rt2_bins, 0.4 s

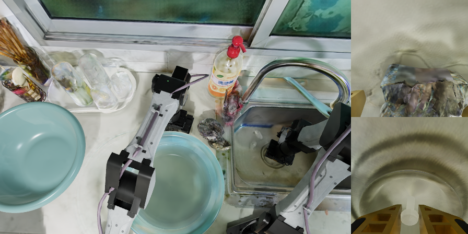R 205 -456 -188, -1 1 -100, -71 -71 -1, 15. L 399 -69 14, -3 2 -100, -59 -81 0, 87. Camera 140 0 754, 35 -12 -93, -29 -96 1

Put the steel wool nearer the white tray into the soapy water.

0 128 128 128 128 128 128 255 129 127 128 127 127 128 133
